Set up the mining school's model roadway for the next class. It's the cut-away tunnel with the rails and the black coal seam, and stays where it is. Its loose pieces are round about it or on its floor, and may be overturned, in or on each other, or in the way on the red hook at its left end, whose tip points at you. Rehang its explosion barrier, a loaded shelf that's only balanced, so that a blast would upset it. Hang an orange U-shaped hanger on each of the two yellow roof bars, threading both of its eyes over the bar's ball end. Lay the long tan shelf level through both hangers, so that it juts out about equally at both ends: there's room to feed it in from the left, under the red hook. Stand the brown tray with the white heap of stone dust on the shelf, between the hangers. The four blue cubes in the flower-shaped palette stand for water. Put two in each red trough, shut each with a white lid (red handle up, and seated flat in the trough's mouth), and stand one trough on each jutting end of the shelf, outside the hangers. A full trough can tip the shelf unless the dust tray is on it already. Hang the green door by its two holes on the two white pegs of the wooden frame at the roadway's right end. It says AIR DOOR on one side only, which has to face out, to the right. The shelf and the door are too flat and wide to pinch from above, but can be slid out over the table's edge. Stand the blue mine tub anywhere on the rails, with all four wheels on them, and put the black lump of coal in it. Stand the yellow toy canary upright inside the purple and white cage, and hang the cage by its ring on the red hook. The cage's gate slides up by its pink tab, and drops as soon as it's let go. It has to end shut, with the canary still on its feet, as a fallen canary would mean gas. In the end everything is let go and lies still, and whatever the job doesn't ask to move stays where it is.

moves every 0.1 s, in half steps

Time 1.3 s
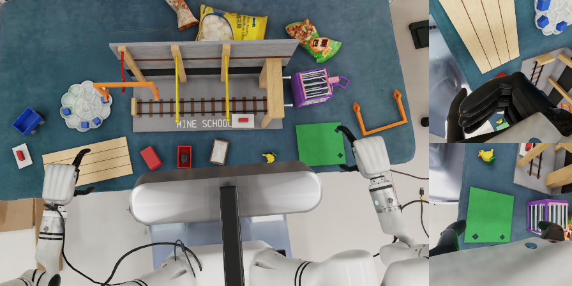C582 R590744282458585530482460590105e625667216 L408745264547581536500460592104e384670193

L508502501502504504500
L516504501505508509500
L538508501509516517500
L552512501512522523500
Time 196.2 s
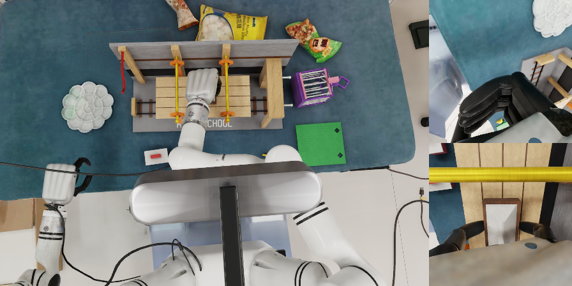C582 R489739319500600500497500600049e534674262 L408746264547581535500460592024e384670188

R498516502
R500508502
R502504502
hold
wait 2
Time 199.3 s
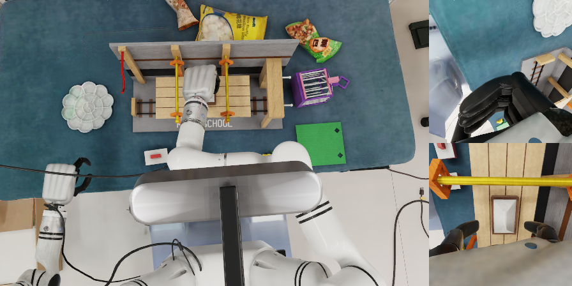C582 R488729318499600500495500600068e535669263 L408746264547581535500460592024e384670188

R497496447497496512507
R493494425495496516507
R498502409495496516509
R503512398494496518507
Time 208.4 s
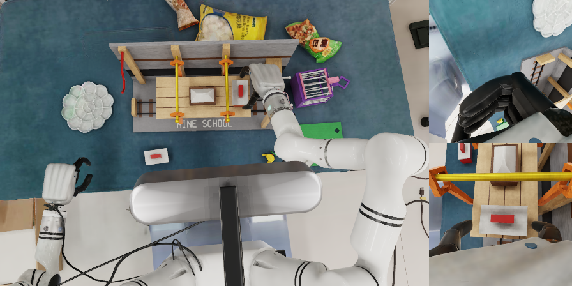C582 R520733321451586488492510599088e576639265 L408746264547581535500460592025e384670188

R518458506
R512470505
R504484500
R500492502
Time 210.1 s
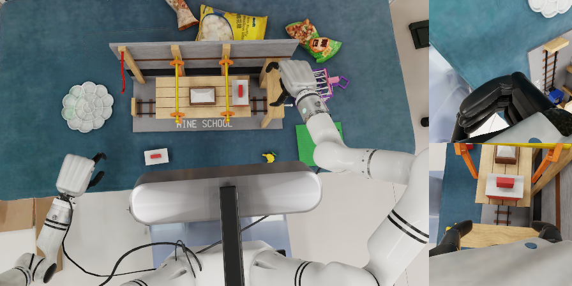C582 R539727321450587495489499599088e595637256 L418750268543587524529462588038e384670197

R581512489514498499500 L560526522500544524516
R576516485516498499500 L558526521500544524512
R571526474516498499500 L556524519500544524515
R569532466518498498500 L555522517500546524512
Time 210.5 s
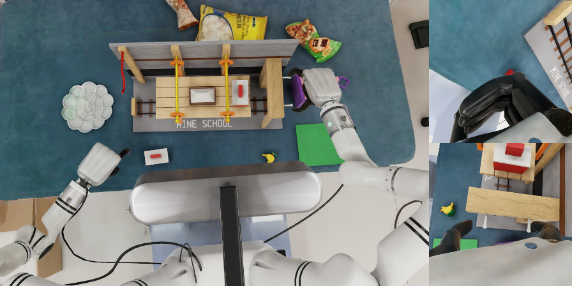C582 R555731318451587505487487598088e608644248 L430755272533594512561469573054e386669209

R569538452518500498500 L555522517500546524516
R569540444518502496500 L555520517500544522512
R570534434518500496500 L555520515500544522515
R571530426518498496500 L551518513500546524512
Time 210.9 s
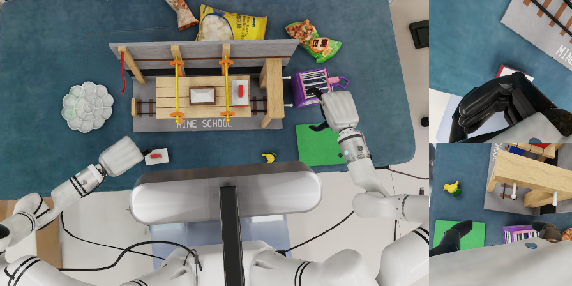C582 R569737306453587517486474595088e617656238 L441759275520598503585481550070e391667223

R576528417516498495500 L549518513500546524515
R579526409516498495500 L547518512502544524512
R574522412515498493500 L537518507500538520513
R568520418515496493500 L528516505500532518509
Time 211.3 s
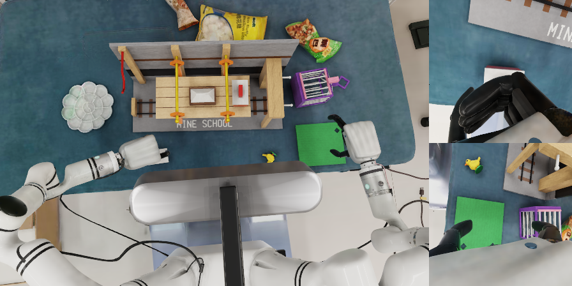C582 R583742291456586526484464592088e623663226 L449762277506600500596494526084e398664234

R545514442510496497500 L514520503501522512507
R530512459504498498500 L508526501499512508505
R512504481 L502520498500506504500
R505504492 L502506498
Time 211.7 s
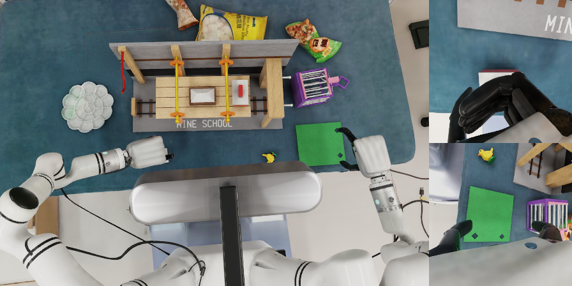C582 R591744283458586530482460590088e625667220 L451766278500600500599500515088e402666238

hold
hold
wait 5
L500524500
L500546502
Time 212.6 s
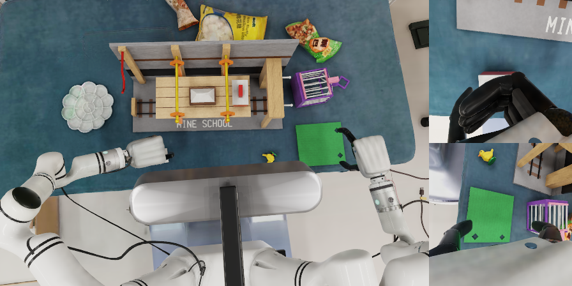C582 R590744283457585529482460590088e625667220 L451768278500600501599500515088e403668238

L502548496
L505536494
L502520496
L500508496
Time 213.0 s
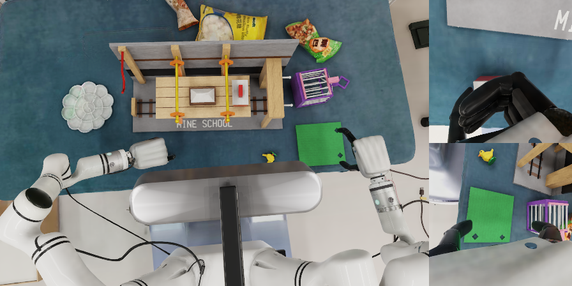C582 R590744283457585529482460590088e625667220 L451774278500600500599500514088e404674238

L500502498500498500460
L500502500500498500460
L496500502500498500460
L496500502500498500460
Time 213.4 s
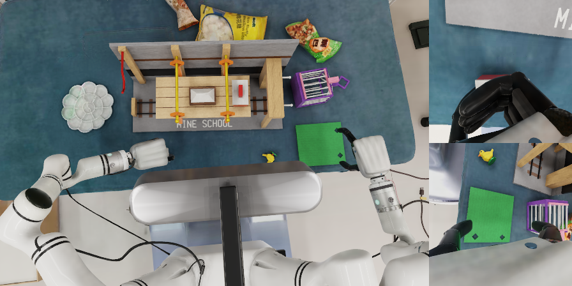C582 R590744283457585529482460590088e625667220 L452774277500600500599500515070e404674238

L498500502500498500460
L498484502
L498466502
L502444504
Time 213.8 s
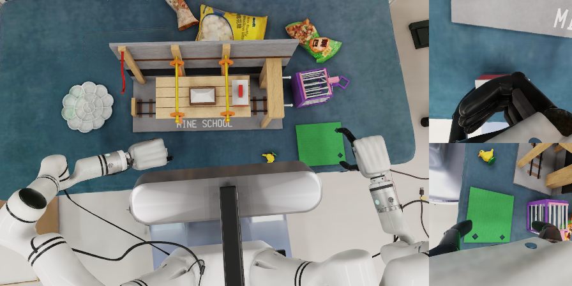C582 R590744283457585529482460590088e625667220 L451770277500600499599500516070e403670238

L501432506
L499454506
L497482506
L502498502
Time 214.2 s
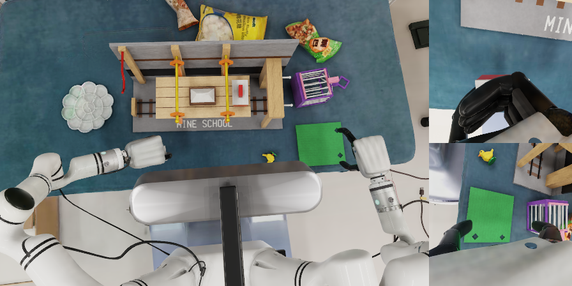C582 R590744283457585529482460590088e625667220 L451763277500600500599500516070e401663238

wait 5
L498490502502494498490
L495482506502488498490
L489462511504476498490
L488446517506466497490
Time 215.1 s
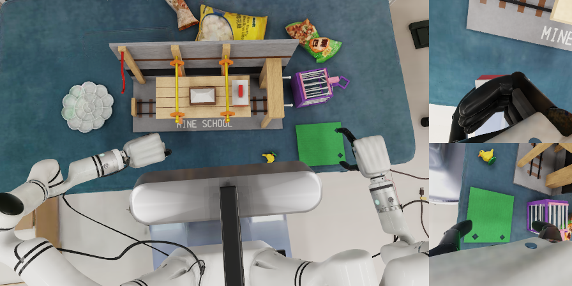C582 R590744283457585529482460590089e625667220 L451758279501600503596498527070e398658234

L486432521507458495490
L484426523507456495490
L484428523505456494490
L484432523505458494490
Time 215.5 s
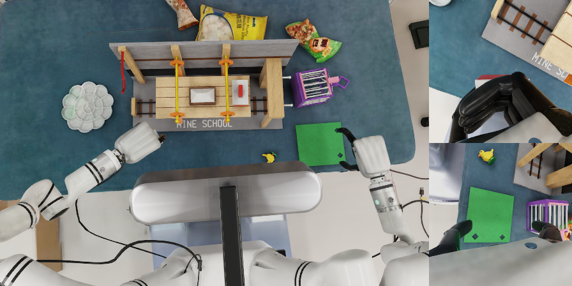C582 R590744283457585529482460590089e625667220 L449743285503599510584492553070e392649224

L488444523503464494490
L492452523501470494490
L497462528500474496490
L501468532500476496490
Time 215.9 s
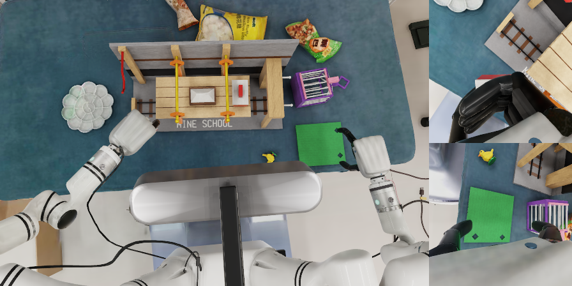C582 R590744283457585529482460590089e625667220 L448733291502599513571489569070e390646219

L507478535499478494490
L510482539501478494490
L518486540501478494490
L525490538499480494490
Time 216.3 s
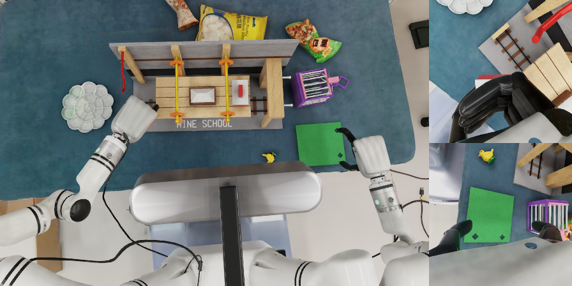C582 R590744283457585529482460590089e625667220 L450730299503599514559487579070e393646226

L525494538498478496490
L524496540498476496490
L523496538498474496490
L519496536498472498490
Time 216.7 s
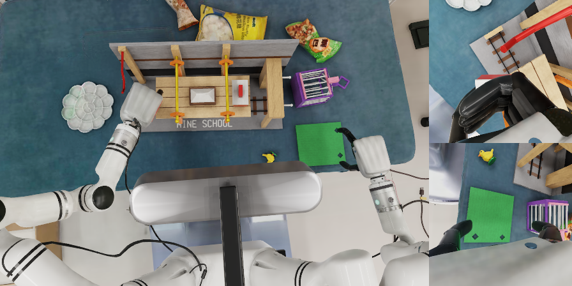C582 R590744283457585529482460590089e625667220 L453729307501599514544487589070e402647237

L517498534496470498490
L519498532496468498490
L519502530494466499490
L522508528492466499490
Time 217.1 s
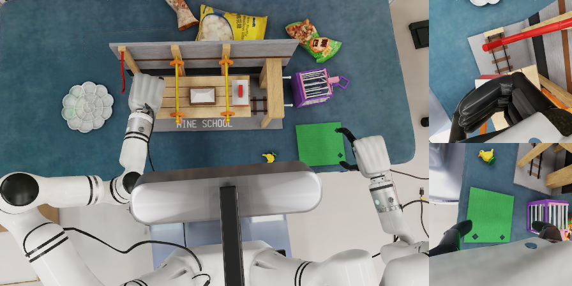C582 R590744283457585529482460590089e625667220 L456729314499599510521491597070e414648247

L526516524490466499490
L530520521488466499490
L527516513490476497490
L522512506494484497490
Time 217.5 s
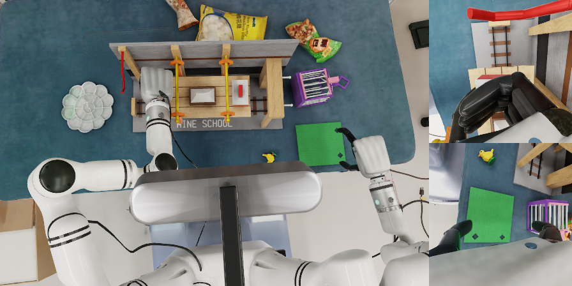C582 R590744283457585529482460590089e625667220 L461732318498600503501497600070e427651254

L508506503498492500490
L506502501
hold
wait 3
L500508502
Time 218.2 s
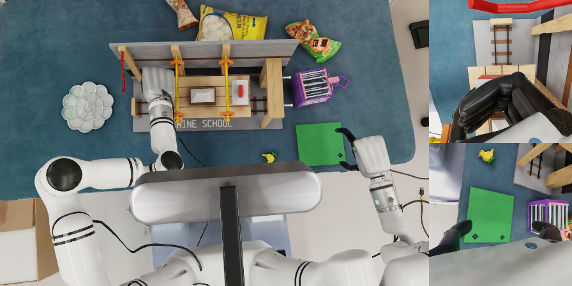C582 R590744283457585529482460590089e625667220 L462733318499600502499498600070e430652255

L500514502
L498518498
L496518498
L496512500
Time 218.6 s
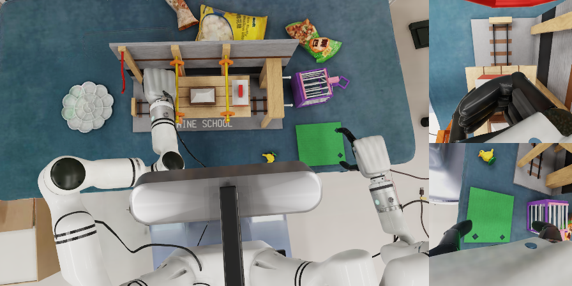C582 R590744283457585529482460590089e625667220 L462735318498600503499497600070e430654255

L498512500
L498516498
L498514498
L498508498
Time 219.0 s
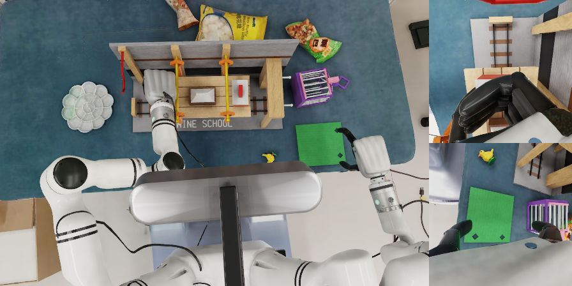C582 R590744283457585529482460590089e625667220 L462737318498600503499497600070e431656255

hold
hold
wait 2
L498502500498500500529
L498500500498500500529
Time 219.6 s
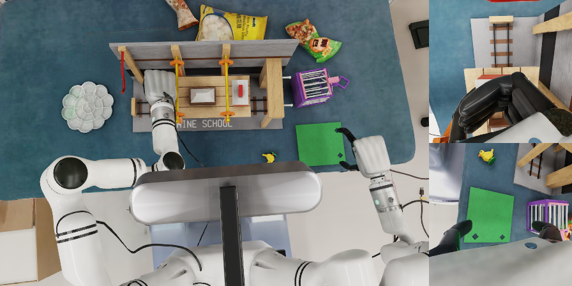C582 R590744283457585529482460590089e625667220 L462737318499600502499498600078e431656255

L498500500500498500524
L498500500500498500506
hold
hold
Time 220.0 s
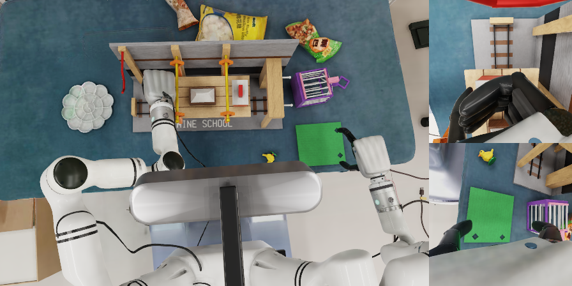C582 R590744283457585529482460590089e625667220 L461737318498600502498498600088e430655255

hold
L502488500
L504476500502502500500
L504456502
L500444502
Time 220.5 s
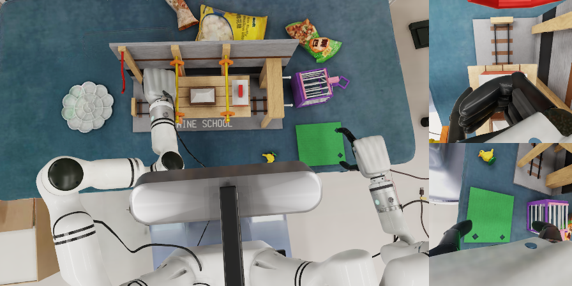C582 R590744283457585529482460590089e625667220 L462732318499600502499498600088e430652255

L498450504
L498464502
L498482500
L500490502
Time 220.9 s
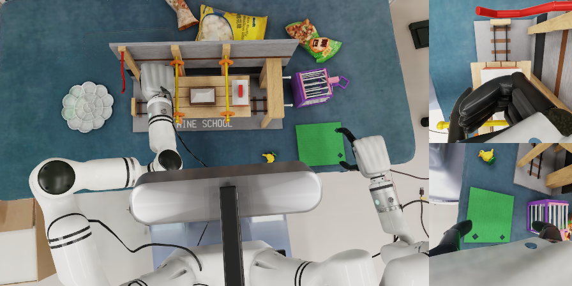C582 R590744283457585529482460590089e625667220 L462726318499600503499497600088e429648254

hold
hold
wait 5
R492502497502496496500 L491500487504500498500
R486506497505492492500 L482498474509502495500
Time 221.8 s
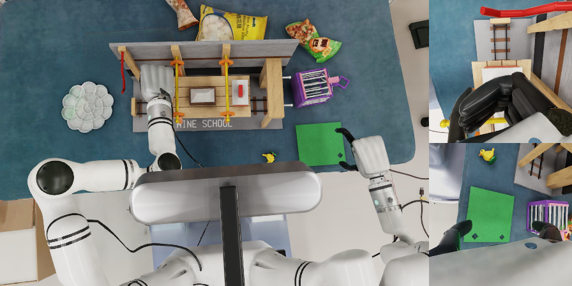C582 R590744282459586530480459589089e624668220 L462725316500600505500495600088e427648253

R473512491509484485496 L466508453515502491500
R461514488514478477500 L457514438519500490500
R447518485516472473492 L453532440517500490500
R445520485517470471494 L454544450513502487500
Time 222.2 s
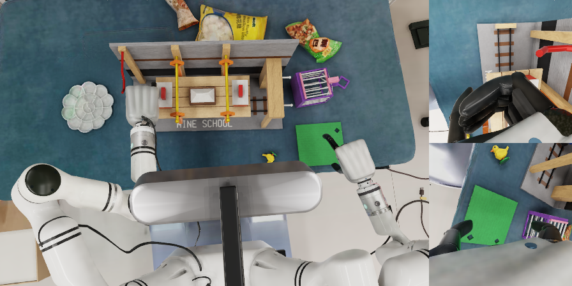C582 R582748280470590533458457580086e623673221 L454729306509598518500482598088e417655250

R443522485519468472492 L446556459507504487500
R443524485519468470494 L441560466505504484500
R441526483519470470492 L435556468503506484500
R441528483519470472495 L427548467503506484500
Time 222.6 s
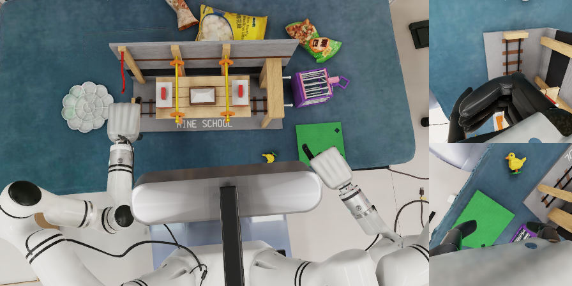C582 R571753277483590541432459561073e621679224 L443739300522595523501477597088e404663240

R441530483519468472493 L420534457503506484500
R443530483521468470494 L419526446503506486500
R443530483521470470492 L419518436505504488500
R443532483519470470495 L422514431507504487500
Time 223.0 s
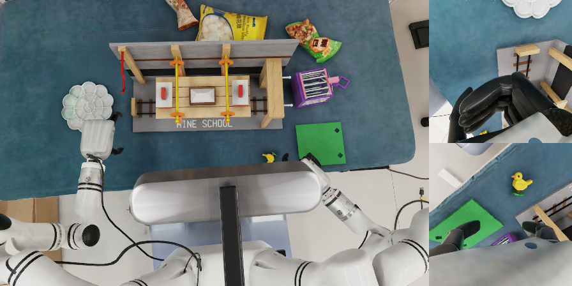C582 R560759273494585552413470539062e618684227 L428743289535590526501472596088e392663224

R445534483519470470493 L423514417509504487500
R447534483521470470494 L420516406511504489500
R447534483521470470492 L428514405511502489500
R449534485521470472495 L436512410511502491500
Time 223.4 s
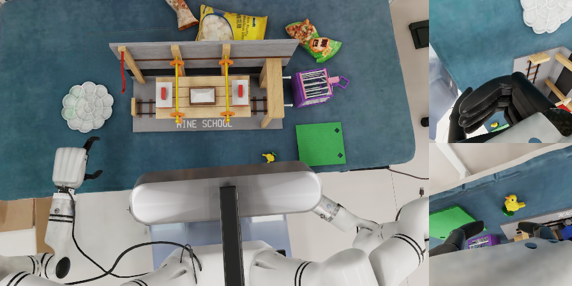C582 R551765271500577563403485518051e615687231 L414744274544584532500464593088e386666209

R461528490518474476495 L460510434509502495500
R472522493516478479500e493506507 L474510455504500498500
R484520505509486487500e493506505 L492504477
R493520515505494492500 L497506490
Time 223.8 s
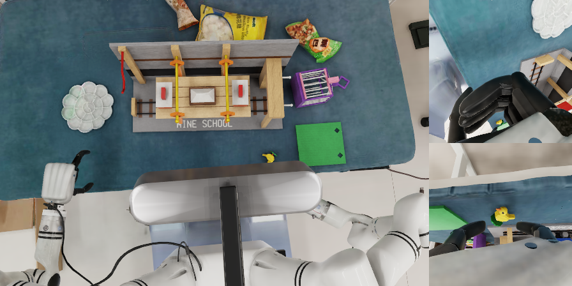C582 R545771270500570571400499502046e613690233 L408745265546582535500460592088e385669202

R495512512 L502504496e501506506
R497504506 L502504496
L504502498
L504502498
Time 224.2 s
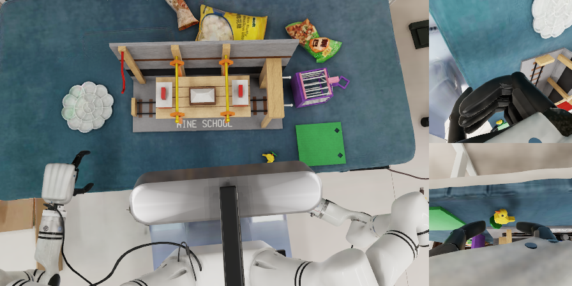C582 R544772271501570572400500501045e612691234 L408745264546581535500460592088e385670203

hold
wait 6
R501514516
R499528530
R498520524
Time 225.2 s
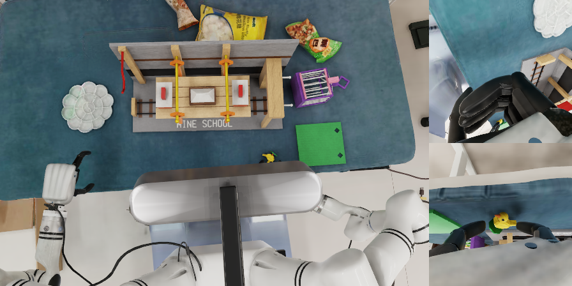C582 R545776275501570572400500501045e610693235 L408746264546581535500461592088e385670203

R497514516
R498516518
R499508512
hold
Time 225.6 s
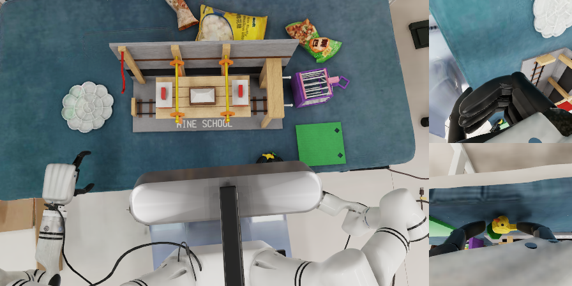C582 R544778277501570572400500501045e608695236 L408746264546581535500461592088e385670203

R500500500500498500495
R500500500500498500495
R500500498500498500489
R498500496500498500489
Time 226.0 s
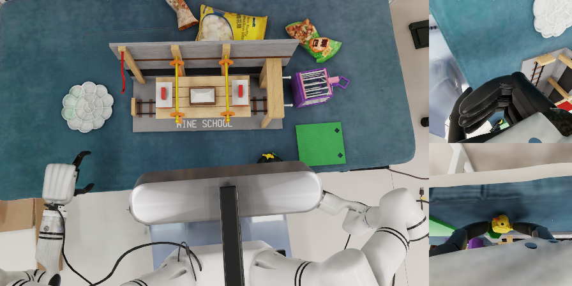C582 R544778278500569572400500501034e608695236 L408746264546581535499461592088e385670203

R500500498500500500489
R500500500500500500489
R500500500500500500489
R500500500500500500491
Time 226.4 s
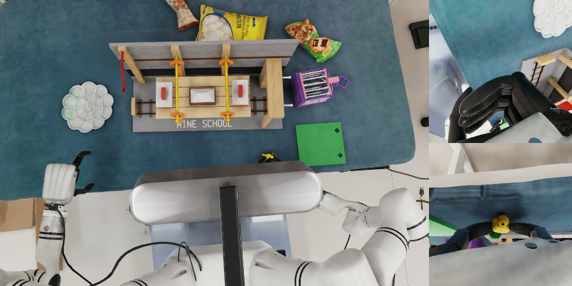C582 R544778278500569572400500500023e608695236 L408746264546581535499461592088e385670203

R500500500500500500495
R500500500500500500495
R500476500500500500495
R500450500500500500505
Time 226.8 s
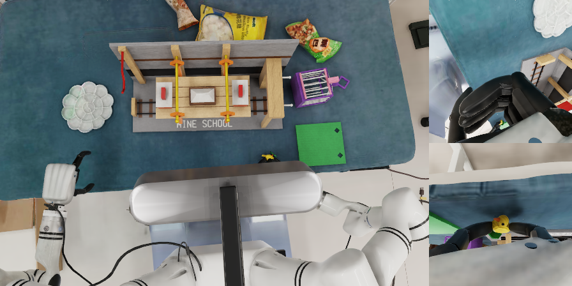C582 R544775277500570572400499500023e609693236 L408746264546581535499461592088e385670203

R504464504
R503490506
hold
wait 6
R502498498498502504500
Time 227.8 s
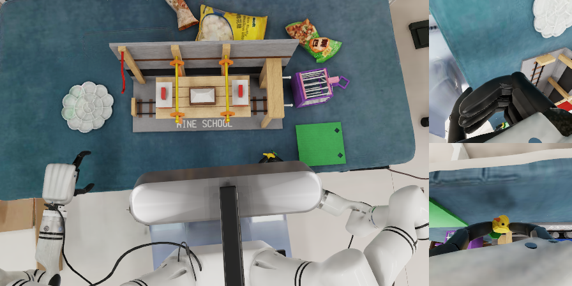C582 R544772277500570572400499500023e610690237 L408746264546581535499461592089e385670203

R502496498495504510500
R504490498488508519500
R504486496484512525500
R506484497481514530500
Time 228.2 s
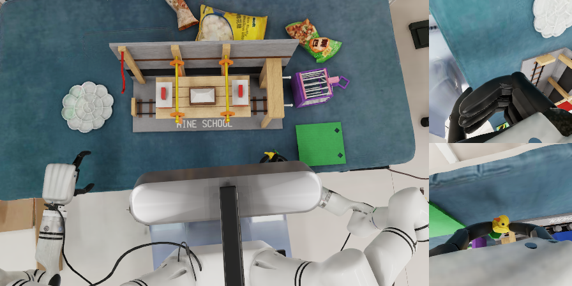C582 R545769278494576565401485508023e610691236 L408746264546581535499461592089e385670203

R508486499477516536500
R510488501477518536500
R510490499477518536500
R508492499479518536500
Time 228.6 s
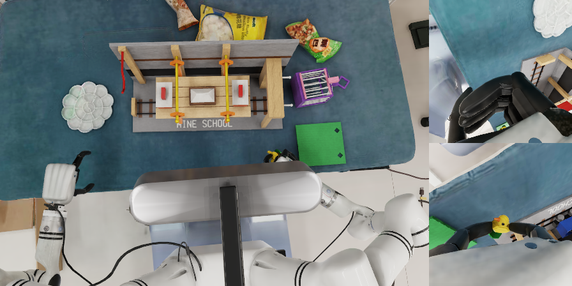C582 R547767278479583552411463524023e610695232 L408746264546581535499461592089e385670203

R508492501479520534500
R508494501477520536500
R512494503477518536500
R510496501479518536500
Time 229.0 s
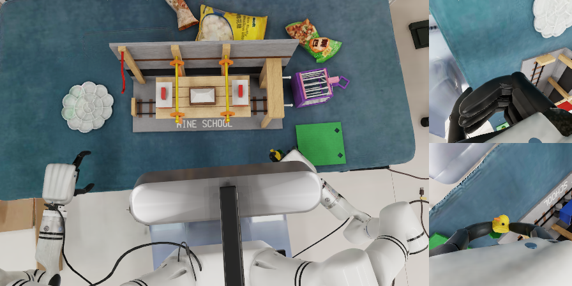C582 R548766278463584540427447543023e608700227 L408746264546581535499461592089e385670203

R510496501479520536500
R508498501477520534500
R510498503477518534500
R510500501477518536500
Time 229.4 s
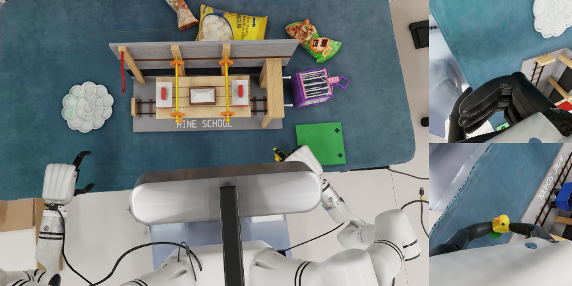C582 R550765278446578532449440562022e606704223 L408746264546581535499461592089e385670203

R512500501479520536500
R510502501479520534500
R510504501477518534500
R510508499477518536500
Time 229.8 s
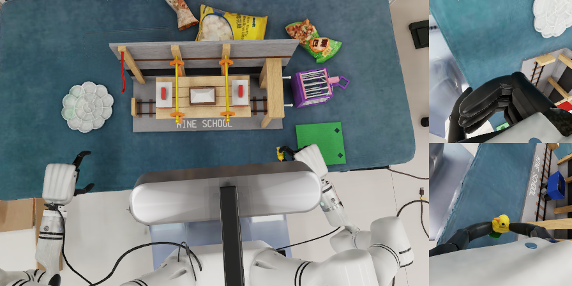C582 R551765279430566527474441577022e604707219 L408746264546581535499461592089e385670203

R510512499477518534500
R508514499479516530500
R508516501482516526500
R504518500484512521500
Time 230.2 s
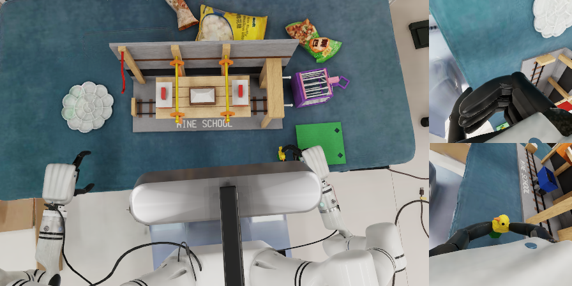C582 R553768279420554526495450586022e602711215 L408746264546581535499461592089e385670203

R504520498486510519500
R504524498493506509500
R500528498
R498522498
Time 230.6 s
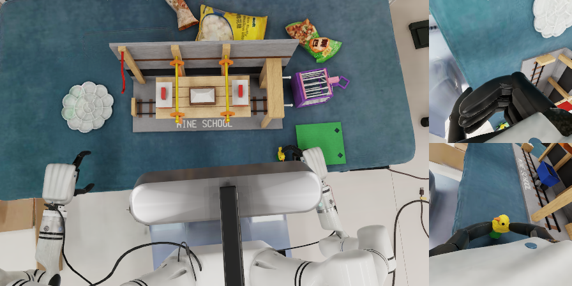C582 R553773279418551527500454589022e598714214 L408746264546581535499461592089e385670203

R500516498
R502508498
hold
hold
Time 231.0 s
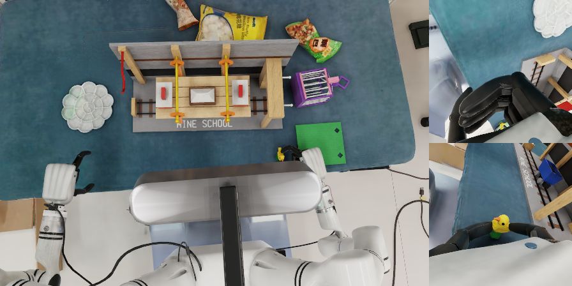C582 R553774279418551527500454589022e595715213 L408746264546581535499461592089e385670203

hold
R500500498500502502528
R500500498500500502528
R500500500500500500514
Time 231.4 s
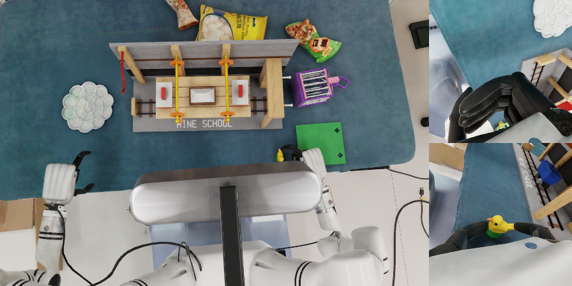C582 R553774279418550527501454589038e595716213 L408746264546581535499461592089e385670203

R500500500500500500505
hold
hold
hold
